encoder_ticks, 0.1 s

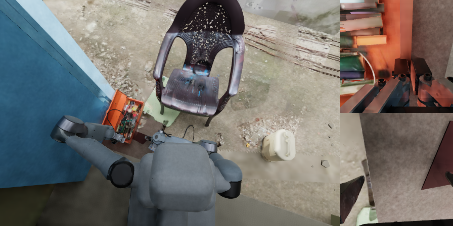R joints -39 90 -56 65 -65 -1 -51, 239 200 -211, 9 30 -95, 26 91 31, 101. L joints 158 29 -47 -90 -15 6 14, 215 463 -145, -5 1 -100, -97 23 5, 4. Camera 55 28 1239, 29 2 -96, 5 -100 0
1607,3071,1414,2792,1307,2032,1462,101,3844,2373,1509,1030,1878,2111,2211,4

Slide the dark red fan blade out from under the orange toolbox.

1607,3071,1414,2792,1307,2032,1462,101,3813,2395,1548,1025,1847,2103,2205,0
